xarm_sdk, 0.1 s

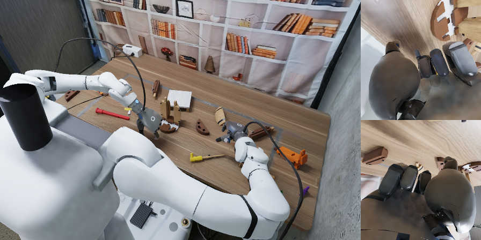R 479 -292 103, 9 33 -94, -99 8 -7, 53, tips -67 -133 233, -64 -198 232, -28 -136 138, -7 -141 132, 7 -152 120. L 360 40 49, 19 24 -95, 36 -92 -16, 47, tips -69 138 222, -69 197 222, -32 148 126, -15 158 120, 5 162 111. Camera -231 -439 965, 60 31 -73, 46 -89 0
right.set_servo_cartesian([478.8, -291.8, 103.2, -175.6, 19.5, -92.9])
right.set_gripper_position(472)
right.move_thumb(-66.6, -132.6, 233.1)
right.move_index(-64.3, -197.7, 232.3)
right.move_middle(-28.2, -136.2, 137.6)
right.move_ring(-6.8, -141.0, 132.5)
right.move_little(6.9, -152.1, 120.4)
left.set_servo_cartesian([360.4, 40.5, 48.8, -170.2, -15.2, 18.9])
left.set_gripper_position(422)
left.move_thumb(-69.4, 138.4, 221.9)
left.move_index(-69.3, 196.9, 222.0)
left.move_middle(-31.8, 148.4, 125.6)
left.move_ring(-15.2, 157.6, 120.2)
left.move_little(4.6, 161.8, 111.0)

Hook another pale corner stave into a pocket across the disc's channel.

right.set_servo_cartesian([467.5, -329.4, 98.8, -175.9, 14.8, -92.4])
right.set_gripper_position(499)
right.move_thumb(-66.5, -132.9, 233.1)
right.move_index(-64.2, -197.4, 232.3)
left.set_servo_cartesian([360.3, 40.4, 48.9, -170.2, -15.3, 18.9])
left.set_gripper_position(444)
left.move_thumb(-69.0, 139.2, 221.9)
left.move_index(-69.3, 196.7, 222.0)
